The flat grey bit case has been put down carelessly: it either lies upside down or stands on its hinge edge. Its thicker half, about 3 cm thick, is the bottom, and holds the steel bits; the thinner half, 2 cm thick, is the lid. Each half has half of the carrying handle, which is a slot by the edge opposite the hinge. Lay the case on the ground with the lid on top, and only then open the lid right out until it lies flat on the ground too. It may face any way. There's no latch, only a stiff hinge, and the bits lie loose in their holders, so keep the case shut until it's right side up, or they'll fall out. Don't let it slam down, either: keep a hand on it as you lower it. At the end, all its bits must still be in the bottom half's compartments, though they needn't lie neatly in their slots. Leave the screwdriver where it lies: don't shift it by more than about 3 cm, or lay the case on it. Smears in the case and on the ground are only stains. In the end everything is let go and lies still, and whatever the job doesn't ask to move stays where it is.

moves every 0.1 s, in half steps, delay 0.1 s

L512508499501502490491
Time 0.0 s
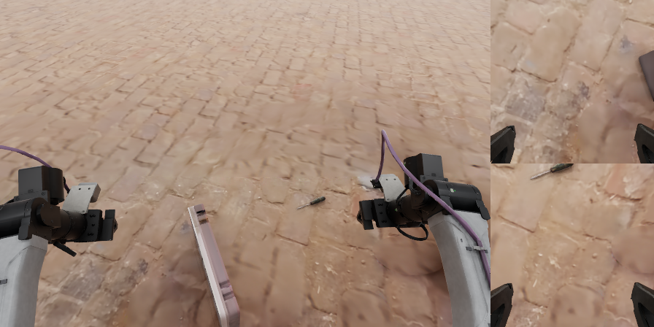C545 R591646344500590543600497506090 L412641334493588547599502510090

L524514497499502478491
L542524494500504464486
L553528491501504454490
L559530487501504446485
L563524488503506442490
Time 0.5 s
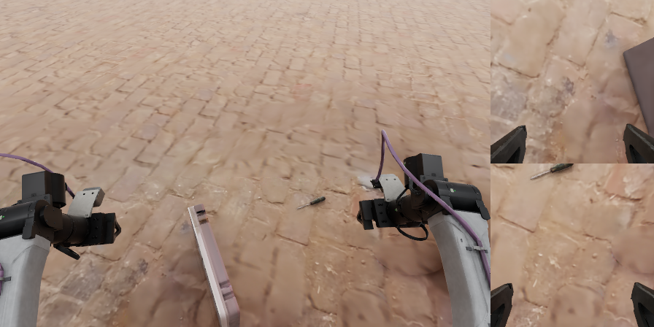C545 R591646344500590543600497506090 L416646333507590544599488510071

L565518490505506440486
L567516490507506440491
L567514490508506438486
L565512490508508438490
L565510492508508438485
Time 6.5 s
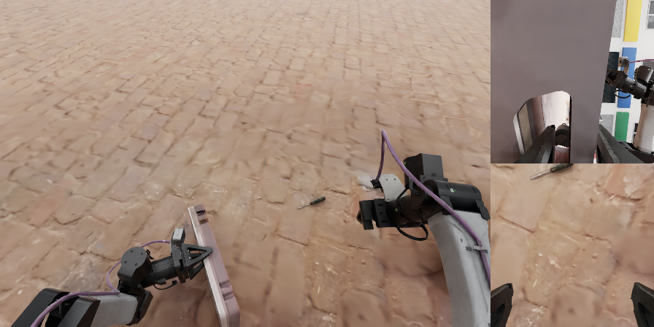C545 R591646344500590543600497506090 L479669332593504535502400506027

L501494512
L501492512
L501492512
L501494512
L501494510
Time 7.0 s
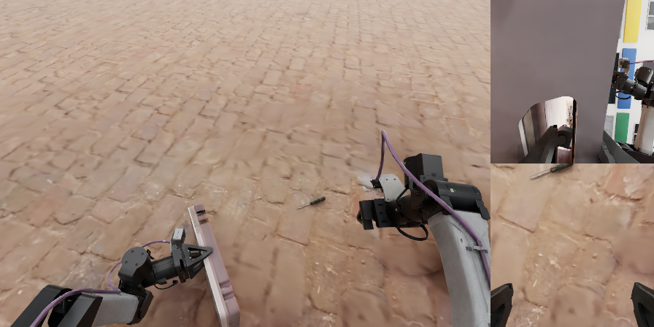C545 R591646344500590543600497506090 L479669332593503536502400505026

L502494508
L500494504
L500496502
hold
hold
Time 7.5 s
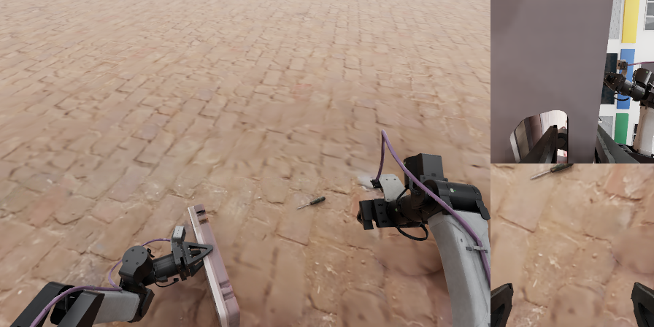C545 R591646344500590543600497506090 L479668333593502537501400504026

hold
L500500500500500500475
L500500500500500500475
L500506500496500500487
L500504500494500500487
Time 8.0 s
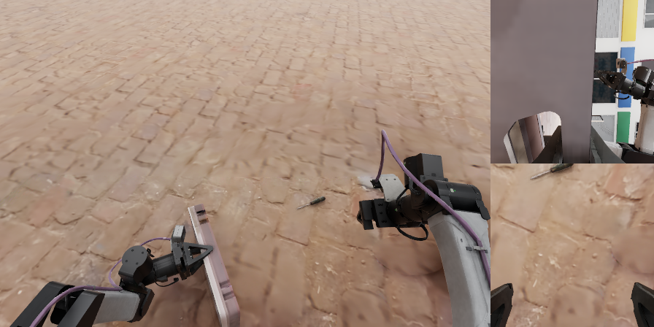C545 R591646344500590543600497506090 L479667333593502536501400502014

L500504500494500500487
L504494502492500504490
L510484505492500506490
L518472507489500511490
L524460509489500513490
L531454512489502519490
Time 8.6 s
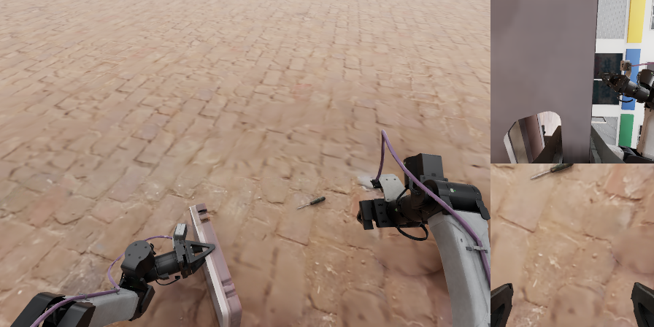C545 R591646344500590543600497506090 L481667334593507537505400506014

L537448512493504522490
L547454513496510528490
L555458511500516532490
L560466505502524536490
L564472504506530536490
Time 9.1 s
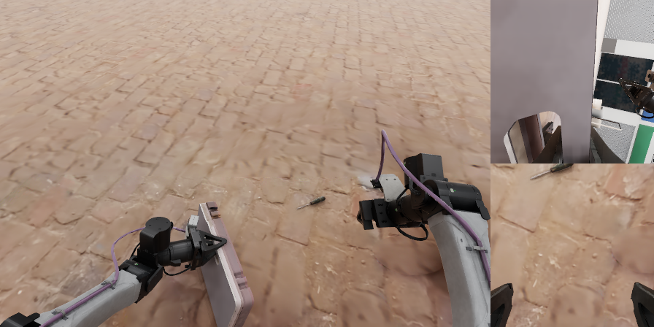C545 R591646344500590543600497506090 L490665338590530531525405521014

L562478498510536535490
L563478490512540533490
L561480481512542531490
L561480475514544529490
L560480471514544529490
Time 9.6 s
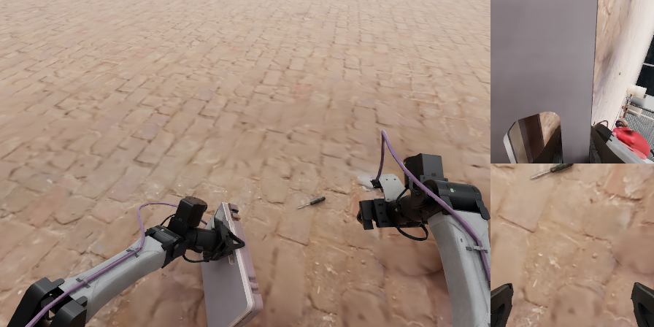C545 R591646344500590543600497506090 L502670337582557510554419521014

L558482469514544529490
L556494465514542529490
L552508463514540531490
L546526465514534531490
L540538470512530533490
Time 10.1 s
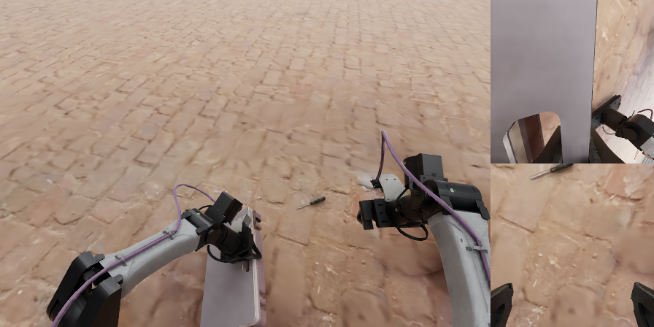C545 R591646344500590543600497506090 L514677331565576493576436505014

L529526480513522525490
L531528490513516525490
L534540494511514525490
L534540498511512523490
L536550500510510529490
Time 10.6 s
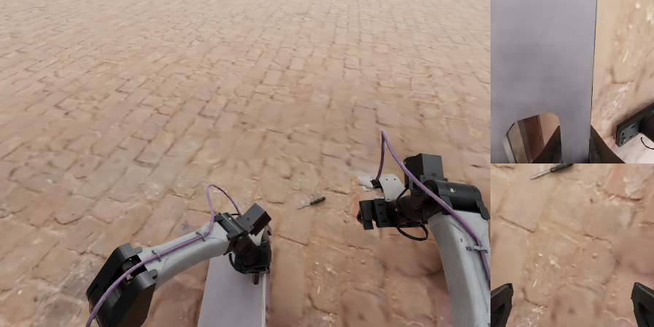C545 R591646344500590543600497506090 L520689326543590491590456495014

L538556500510510533490
L538556504510508535490
L532552504508508535490
L522532507509508521490
L518528507507508518490
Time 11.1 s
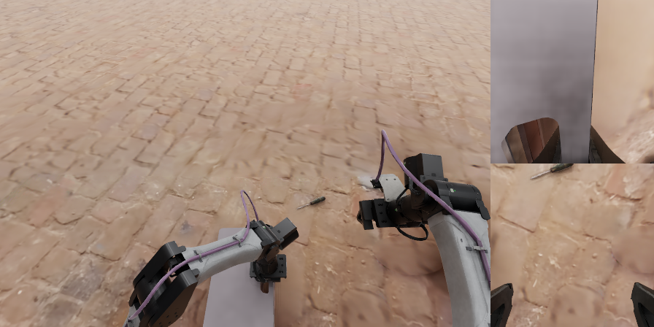C545 R591646344500590543600497506090 L526702325518598493598482493014

L518524507507510514490
L516522507507510514490
L514520507507510512490
L514516507507510510490
L514514507506510508490
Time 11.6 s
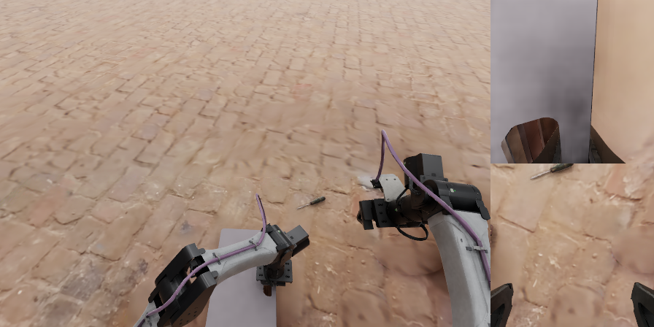C545 R591646344500590543600497506090 L528708325505600494600494493014

L514510507506510506490
L512508507506510504490
L512510507506510506490
L512512507506510506490
L512512507506510506490
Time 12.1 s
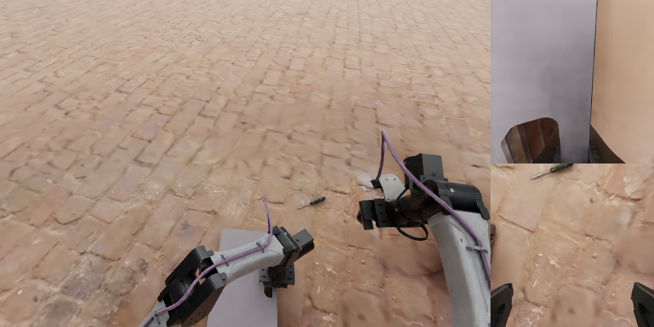C545 R591646344500590543600497506090 L528711325499600495600501493014

L510512505506510504490
L508512504506510502490
L508512504506510502490
L508512504506510502490
L508512504506510502490
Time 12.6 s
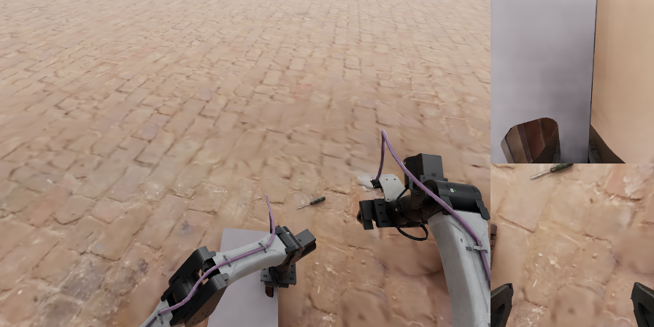C545 R591646344500590543600497506090 L529711325497600495600502492014

L506512504506510500490
L506512504506508500490
L506512504506508500490
L504504502506504500514
L502498500506500500508
L500484500506500500507
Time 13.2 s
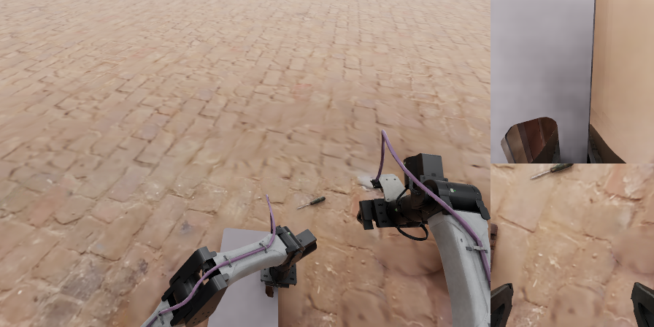C545 R591646344500590543600497506090 L530711326498600497600502491019

L490470493
L492462492
L494454494
L494458492
L495468490
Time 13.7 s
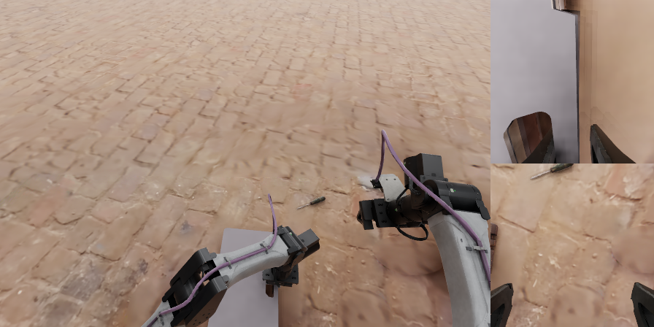C545 R591646344500590543600497506090 L530709327497600500600503491023

L493476490
L493476490
L493476490
L493476490
L493478490
L493480490
L494482492
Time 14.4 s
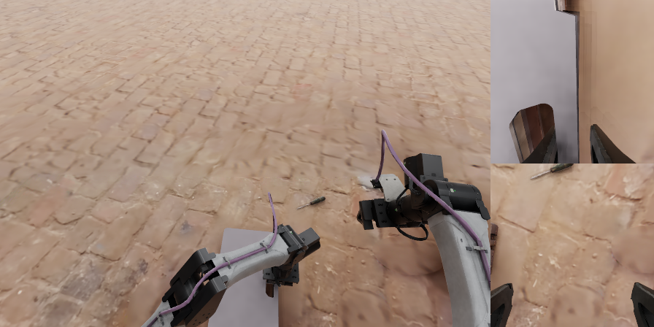C545 R591646344500590543600497506090 L530707327497600499600503491023

L494484494
L496490496
L496498498
L498504500
L498504500
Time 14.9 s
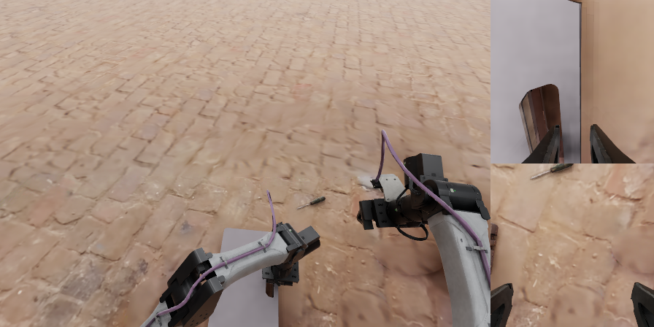C545 R591646344500590543600497506090 L530705326498600498600502491023

L498504502
L498504502
L500504500
L498504500
L498504500
L500504500
L500504500
L500504500
L500504500
L500504502
L500504502
L496506500
L494506502
L494506502
L496502502
L498498502500500500478
L498498502500500500478
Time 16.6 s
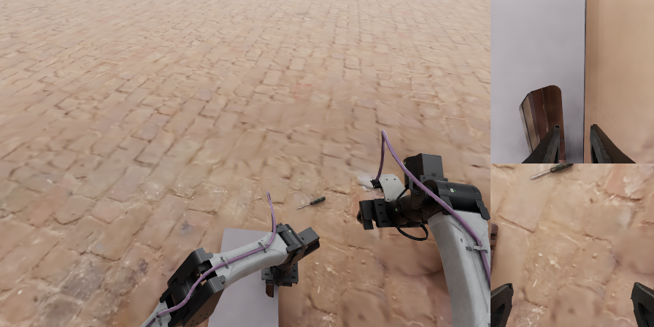C545 R591646344500590543600497506090 L529706325497600498600503491018

L500498502500500500487
L500498500500502500487
L500498500500502500487
L498480500499500490490
L496464500497500478490
L490440499496502464490
L486418503495502454490
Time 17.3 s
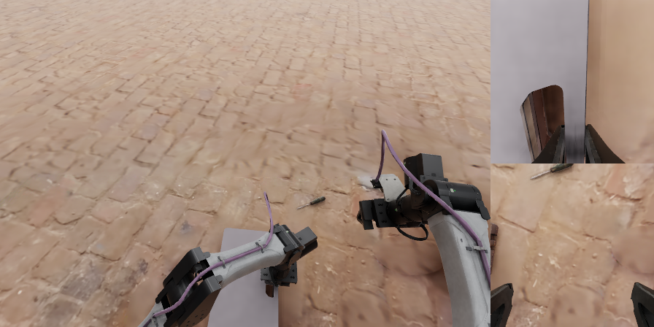C545 R591646344500590543600497506090 L529704325502600498600498492014

L480410505493502450490
L476412507493502448490
L470414506493502446490
L465414508493500446490
L461418508493502446490
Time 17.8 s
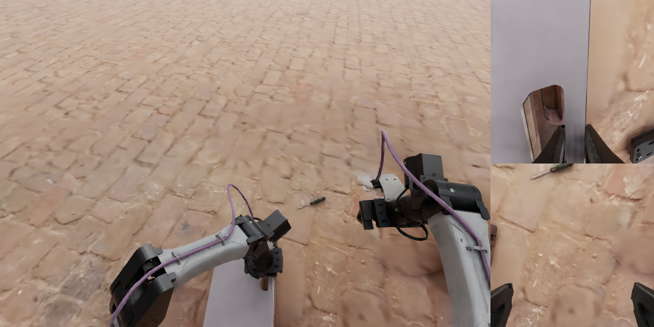C545 R591646344500590543600497506090 L523689325534594495594466492014

L461420508493502444490
L459422510493502442490
L455426509493502440490
L451432509493504440490
L447438509493504442490
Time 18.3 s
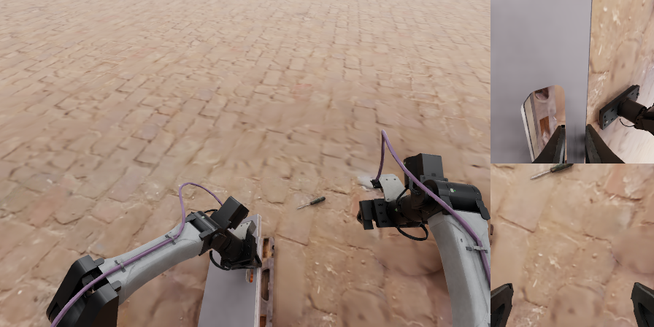C545 R591646344500590543600497506090 L512675327563577492577437495014

L443446509493504442490
L441452511493504442490
L461466508495504456490
L486482507495504474490
L502492506497502486490
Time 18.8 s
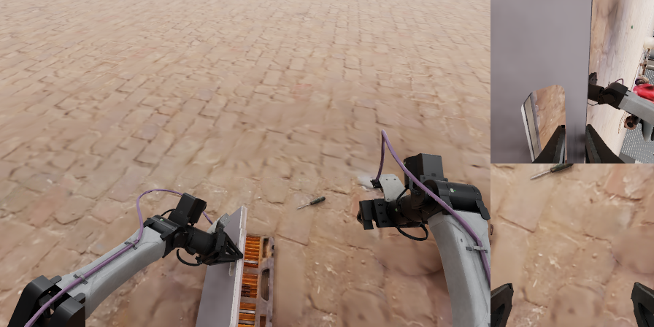C545 R591646344500590543600497506090 L500666328583554490554416497014

L506494506497502488490
L506494506497502488514
L506494506497502488513
L506496506497502490512
L506500504
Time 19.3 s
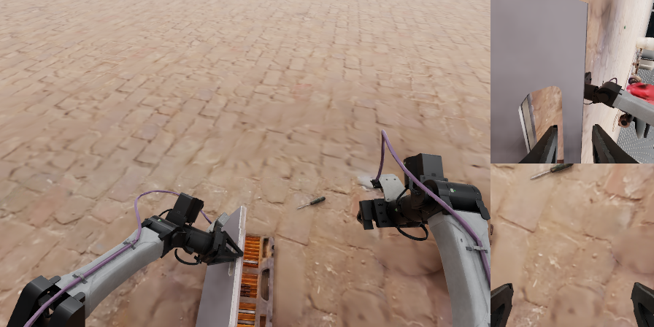C545 R591646344500590543600497506090 L499665328585551490551414499025

L504506500
L502506500
L502492500503500516516
L502480498504500532516
L500472502507500546524
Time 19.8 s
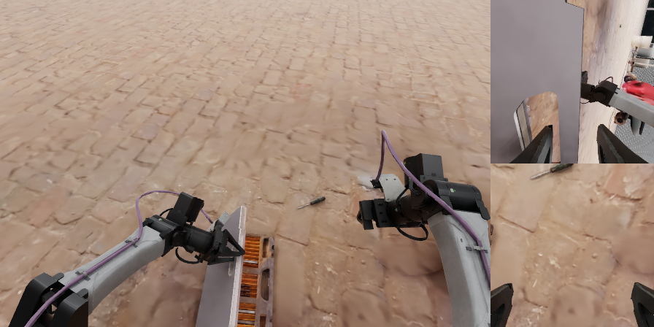C545 R591646344500590543600497506090 L500664329586550488550413500037

L494472500509500555516
L484490497509500559521
L480498495509500561513
L478512493508500563518
L474528491506498566511
